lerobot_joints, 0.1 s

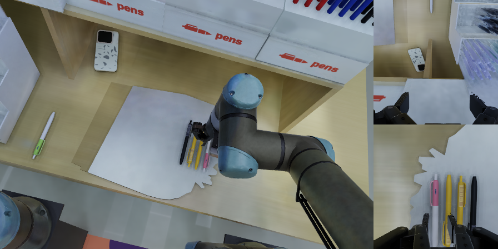R joints 98 -97 141 -135 -90 9, 314 -136 54, 0 0 -100, 5 100 0, 30. L joints 73 -126 112 -104 -82 -14, 382 348 423, 48 -1 -88, 4 100 0, 87. Camera 0 0 866, 40 -7 -91, 17 -97 15
{"right_j1.pos": 97.6, "right_j2.pos": -96.7, "right_j3.pos": 141.0, "right_j4.pos": -134.6, "right_j5.pos": -90.5, "right_j6.pos": 9.1, "right_grip.pos": 34, "left_j1.pos": 72.9, "left_j2.pos": -125.6, "left_j3.pos": 111.9, "left_j4.pos": -104.4, "left_j5.pos": -82.0, "left_j6.pos": -14.5, "left_grip.pos": 100}

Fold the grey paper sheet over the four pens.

{"right_j1.pos": 105.4, "right_j2.pos": -91.2, "right_j3.pos": 135.7, "right_j4.pos": -134.8, "right_j5.pos": -90.5, "right_j6.pos": 18.9, "right_grip.pos": 33, "left_j1.pos": 72.9, "left_j2.pos": -125.6, "left_j3.pos": 111.9, "left_j4.pos": -104.4, "left_j5.pos": -82.0, "left_j6.pos": -14.5, "left_grip.pos": 100}
